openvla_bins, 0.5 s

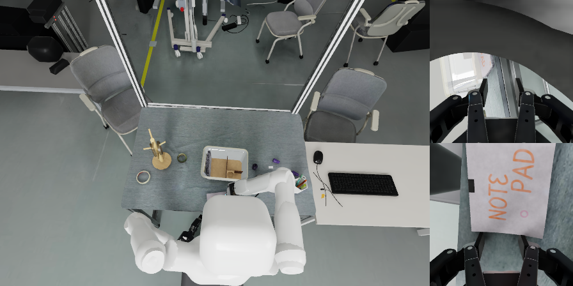R 92 339 1279, -2 48 88, -14 -87 47, 54. L -81 427 1224, 48 -53 70, -21 70 68, 43. Camera 1291, 2 -48 -88

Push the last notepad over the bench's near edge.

103 130 127 127 119 111 154 128 128 128 128 128 128 125
